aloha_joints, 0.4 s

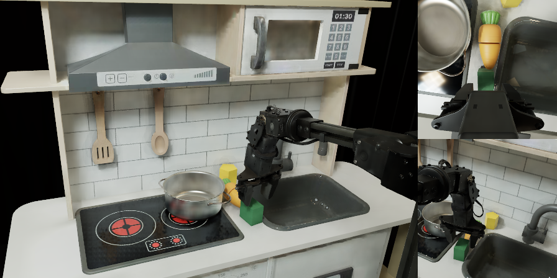R joints -2 1 10 -1 69 -8, 322 -12 117, 16 0 -99, 11 -99 2, 40. Camera -193 340 476, 83 -40 -38, -42 -91 3
[-0.027, 0.014, 0.180, -0.026, 1.211, -0.134, 0.80]

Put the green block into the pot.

[-0.022, 0.045, 0.200, -0.017, 1.159, -0.124, 0.78]
